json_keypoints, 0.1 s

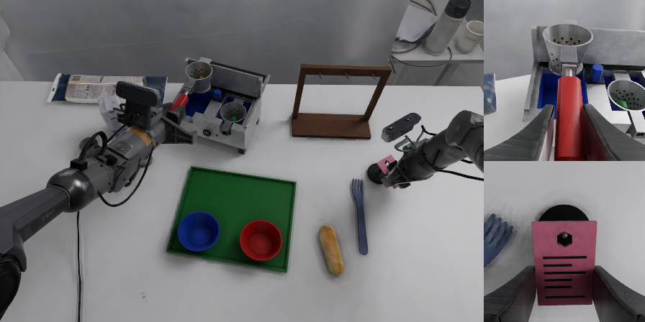R 434 -350 50, 23 14 -96, 50 -87 -1, 41. L 522 119 156, 86 -34 -38, -35 -93 2, 19. Camera 39 -18 722, 54 0 -84, 0 -100 0
{"right": {"points": [406.9, -367.0, 165.4, 419.1, -323.4, 50.2, 449.8, -376.6, 49.7]}, "left": {"points": [418.5, 159.6, 201.7, 515.2, 101.2, 156.9, 528.9, 137.3, 156.0]}}

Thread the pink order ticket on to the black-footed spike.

{"right": {"points": [406.5, -366.4, 163.8, 421.4, -325.1, 48.7, 449.3, -373.1, 48.5]}, "left": {"points": [416.0, 159.2, 188.4, 516.7, 109.9, 144.3, 523.7, 128.6, 144.0]}}
